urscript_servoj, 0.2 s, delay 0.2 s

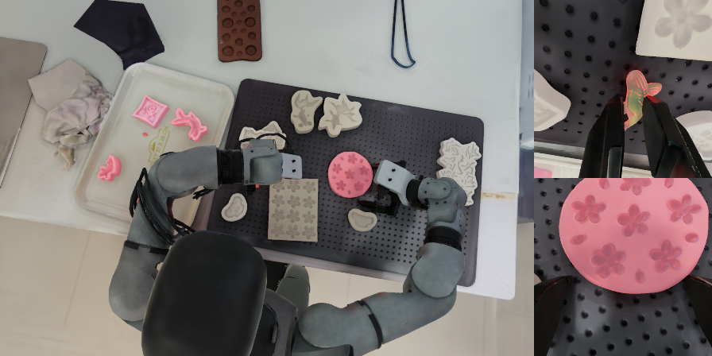R joints -67 -70 76 46 53 -21 74, 304 -231 19, 14 63 -76, 98 -22 -1, 81. L joints -109 19 -87 17 -60 87 -37, 267 25 21, -4 10 -99, -97 -23 2, 13. Camera 107 -36 774, 21 4 -98, 21 -98 0
servoj([-1.1644, -1.2196, 1.3254, 0.7992, 0.9258, -0.3619, 1.2932]) # right
rq_move(3) # right
servoj([-1.9036, 0.3248, -1.5183, 0.3051, -1.0430, 1.5217, -0.6397]) # left
rq_move(214) # left

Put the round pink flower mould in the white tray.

rq_move(0) # right
servoj([-1.8997, 0.3238, -1.5125, 0.3060, -1.0454, 1.5304, -0.6261]) # left
rq_move(71) # left
